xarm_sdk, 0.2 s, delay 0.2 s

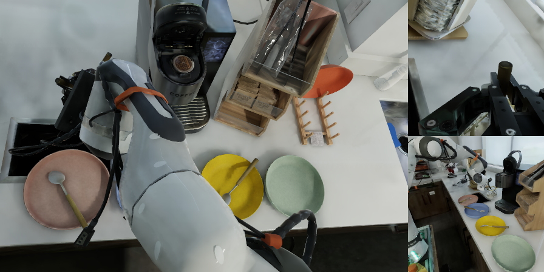R 735 337 150, 63 65 -41, 76 -43 48, 14. Camera 300 201 864, 36 -27 -89, -10 -96 25
arm.set_servo_cartesian([735.1, 336.6, 149.7, 130.6, -50.4, 102.4])
arm.set_gripper_position(139)

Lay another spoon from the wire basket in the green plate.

arm.set_servo_cartesian([709.7, 340.2, 212.3, 130.7, -50.6, 102.2])
arm.set_gripper_position(4)
